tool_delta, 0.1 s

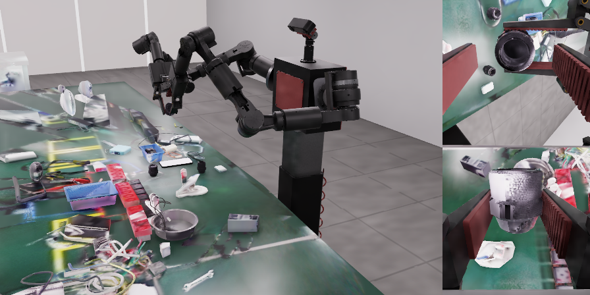R -205 476 1738, 24 71 -67, -94 0 -33, 42. L -195 438 1701, -24 71 67, -25 -71 66, 67. Camera 846, 0 34 94, 100 0 0

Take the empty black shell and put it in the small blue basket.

R500500500500500500482 L500500491500500500501
